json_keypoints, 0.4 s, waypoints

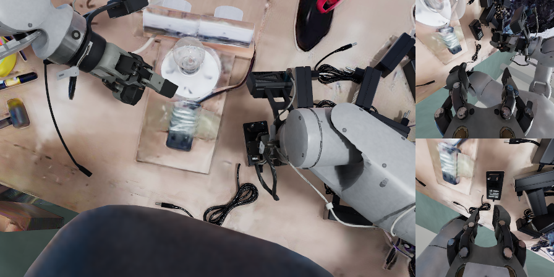R 346 -51 118, 0 26 -97, 41 -88 -24, 30. L 361 143 239, -4 -76 -65, 3 -65 76, 73. Camera 191 1 1007, 16 5 -99, 32 -95 0
{"right": {"points": [346.6, -82.0, 234.3, 335.8, -28.9, 124.5, 356.3, -72.6, 112.5]}, "left": {"points": [365.5, 234.1, 317.1, 362.1, 113.0, 273.9, 359.4, 173.6, 203.7]}}

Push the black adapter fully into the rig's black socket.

{"right": {"points": [352.5, -54.1, 216.3, 338.5, -10.4, 96.3, 378.4, -93.1, 96.6]}, "left": {"points": [365.5, 234.2, 317.0, 362.1, 113.4, 273.4, 359.4, 173.2, 204.2]}}
